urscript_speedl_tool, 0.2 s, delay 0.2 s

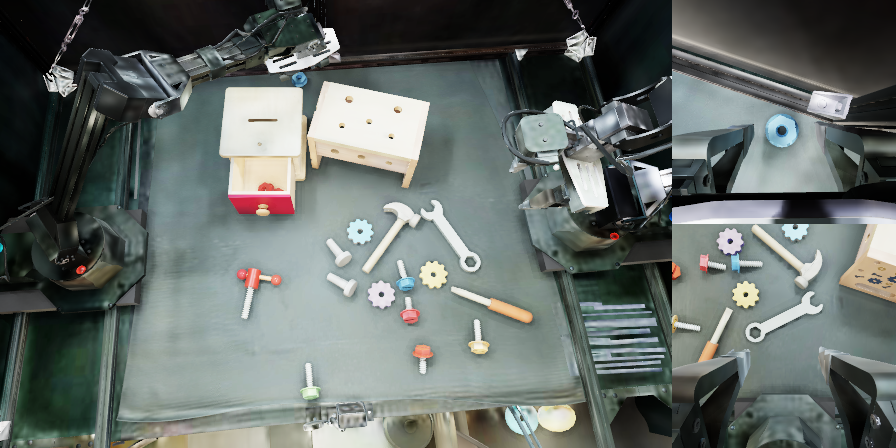R 277 593 265, -41 91 -4, -8 0 100, 53. L -84 785 634, -16 90 41, 92 -1 39, 53. Camera 825, 0 94 33, 100 0 0

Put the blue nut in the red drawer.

speedl(in_tool([0.000, 0.000, 0.000, 0.00, 0.00, 0.00]), a=5) # right
rq_move(37) # right
speedl(in_tool([-0.001, -0.001, 0.003, 0.00, 0.00, 0.00]), a=5) # left
rq_move(37) # left
